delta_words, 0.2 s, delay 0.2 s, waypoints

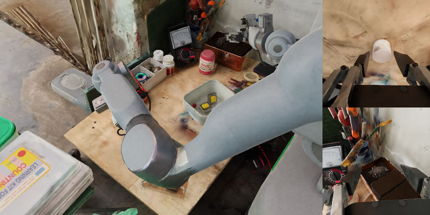R 288 701 1044, -33 41 85, 93 0 36, 81. L -59 836 648, 32 94 12, -36 0 93, 50. Camera 864, -1 75 67, 100 1 0

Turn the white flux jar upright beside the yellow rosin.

R right 0 open 1 L down 9 tipaway 0 close 40
